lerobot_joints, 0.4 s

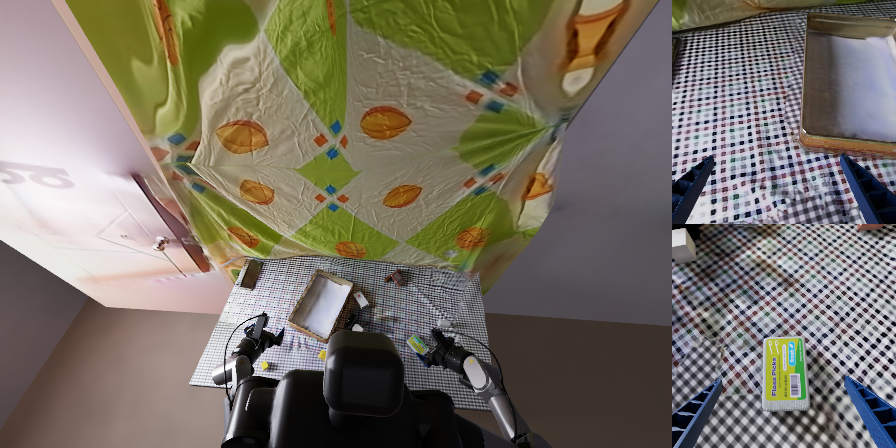R joints 17 -65 4 -101 84 -37 32, 313 -349 87, 48 42 -77, 66 -75 0, 101. L joints 22 10 21 -121 -124 -54 -47, 337 312 125, 78 -21 -59, -24 -97 2, 101. Camera -62 17 1338, 63 4 -78, 7 -100 1
{"right_j1.pos": 16.8, "right_j2.pos": -65.0, "right_j3.pos": 4.5, "right_j4.pos": -100.8, "right_j5.pos": 84.1, "right_j6.pos": -36.7, "right_j7.pos": 31.8, "right_grip.pos": 100, "left_j1.pos": 22.1, "left_j2.pos": 10.2, "left_j3.pos": 20.7, "left_j4.pos": -121.2, "left_j5.pos": -124.1, "left_j6.pos": -54.2, "left_j7.pos": -47.0, "left_grip.pos": 100}

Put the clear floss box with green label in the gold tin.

{"right_j1.pos": 14.4, "right_j2.pos": -63.6, "right_j3.pos": 6.2, "right_j4.pos": -98.5, "right_j5.pos": 84.2, "right_j6.pos": -36.8, "right_j7.pos": 30.7, "right_grip.pos": 85, "left_j1.pos": 22.1, "left_j2.pos": 10.2, "left_j3.pos": 20.7, "left_j4.pos": -121.2, "left_j5.pos": -124.1, "left_j6.pos": -54.2, "left_j7.pos": -47.0, "left_grip.pos": 100}
